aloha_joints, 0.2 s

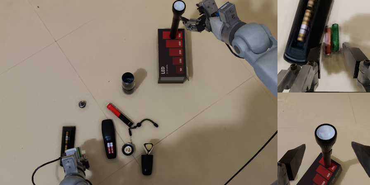R joints -4 30 -47 82 71 -20 -8, 668 -263 359, 69 40 -61, 50 -87 0, 74. L joints 83 -62 4 -94 -52 18 -41, 275 196 17, 46 6 -88, 13 -99 0, 32. Camera 97 -21 1460, 27 -3 -96, -12 -99 0
[1.449, -1.084, 0.075, -1.639, -0.903, 0.317, -0.713, 0.32, -0.065, 0.530, -0.827, 1.431, 1.233, -0.347, -0.139, 0.73]

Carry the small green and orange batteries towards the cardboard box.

[1.447, -1.085, 0.075, -1.634, -0.902, 0.314, -0.711, 0.31, -0.064, 0.526, -0.825, 1.438, 1.236, -0.351, -0.138, 0.74]
